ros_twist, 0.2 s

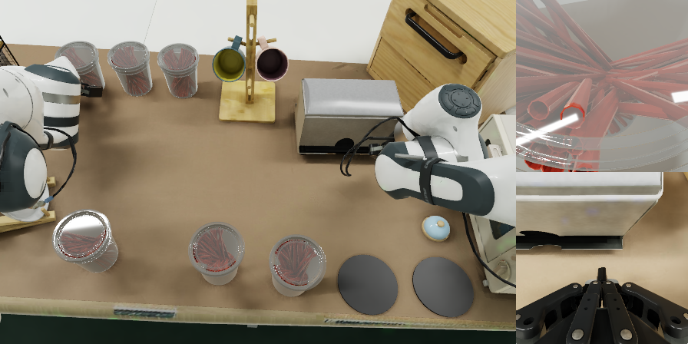R 547 -320 70, 30 1 -95, 4 -100 0, 0. L 792 503 12, 70 -13 -71, -21 -98 -2, 84. Camera 2 6 857, 53 -1 -85, 3 -100 4

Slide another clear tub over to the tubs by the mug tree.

right_twist: {linear: {x: 0.000, y: 0.000, z: 0.000}, angular: {x: 0.00, y: 0.00, z: 0.00}}
right_gripper: {position: 0.000}
left_twist: {linear: {x: -0.002, y: 0.003, z: 0.001}, angular: {x: 0.00, y: 0.00, z: 0.00}}
left_gripper: {position: 0.045}
